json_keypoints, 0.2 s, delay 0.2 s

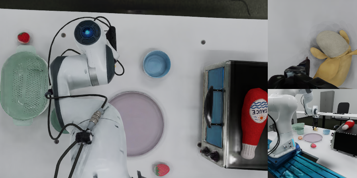R 684 130 18, 0 0 -100, -100 -6 0, 84. Camera 506 20 1039, 4 -3 -100, 2 -100 3
{"arm": {"points": [683.9, 130.2, 138.0, 735.6, 133.3, 18.0, 632.2, 126.7, 18.0]}}

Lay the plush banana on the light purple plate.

{"arm": {"points": [682.5, 130.6, 139.2, 714.0, 132.2, 19.1, 650.7, 128.1, 19.2]}}
